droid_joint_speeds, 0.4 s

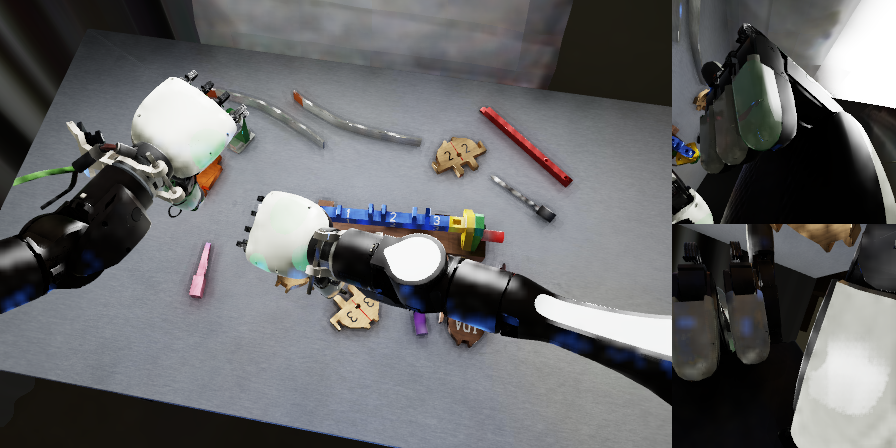R joints -21 -91 63 -97 0 4, 381 102 77, -21 22 -95, -41 -90 -11, 69, tips 37 121 70, 40 29 81, 24 77 -1, 40 74 -13, 55 71 -26. L joints 35 -36 47 -32 -30 104, 478 225 162, 26 -21 -94, 87 -37 32, 74, tips 16 -122 85, 19 -24 93, 15 -74 13, 32 -73 3, 49 -72 -7. Camera 152 16 750, 40 6 -92, 14 -99 0

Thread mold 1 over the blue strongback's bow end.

[0.06, 0.12, -0.09, 0.74, -0.16, -0.41, 0.74, 0.000, 0.000, 0.000, 0.000, 0.000, 0.000, 0.000, 0.000, 0.000, 0.000, 0.000, 0.000, 0.000, 0.000, 0.000, 0.00, 0.01, 0.06, 0.89, -0.02, -0.82, 0.33, 0.002, 0.009, 0.000, 0.002, -0.008, -0.001, 0.000, 0.000, 0.000, 0.000, 0.000, 0.000, 0.000, 0.000, 0.000]
